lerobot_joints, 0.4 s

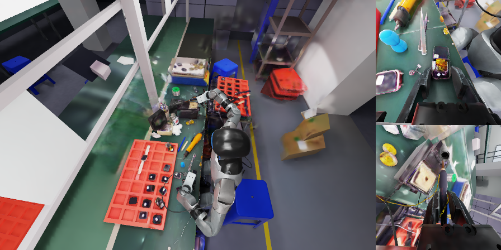R joints 33 -68 -53 25 -3 -12 51, 175 -521 198, 68 -34 -65, 45 -51 74, 14. L joints -16 45 -39 -14 0 10 -66, 149 21 10, -22 -73 -65, -96 29 0, 36. Camera 141 293 974, 8 -58 -81, -99 -14 0
{"right_j1.pos": 32.7, "right_j2.pos": -67.5, "right_j3.pos": -52.7, "right_j4.pos": 25.2, "right_j5.pos": -3.5, "right_j6.pos": -12.4, "right_j7.pos": 50.7, "right_grip.pos": 17, "left_j1.pos": -16.1, "left_j2.pos": 44.6, "left_j3.pos": -38.6, "left_j4.pos": -14.5, "left_j5.pos": -0.3, "left_j6.pos": 10.3, "left_j7.pos": -65.6, "left_grip.pos": 44}

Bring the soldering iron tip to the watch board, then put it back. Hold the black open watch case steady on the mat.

{"right_j1.pos": 41.2, "right_j2.pos": -64.9, "right_j3.pos": -67.2, "right_j4.pos": 13.5, "right_j5.pos": -0.5, "right_j6.pos": -6.5, "right_j7.pos": 58.2, "right_grip.pos": 0, "left_j1.pos": -16.1, "left_j2.pos": 44.6, "left_j3.pos": -38.6, "left_j4.pos": -14.5, "left_j5.pos": -0.3, "left_j6.pos": 10.3, "left_j7.pos": -65.6, "left_grip.pos": 32}
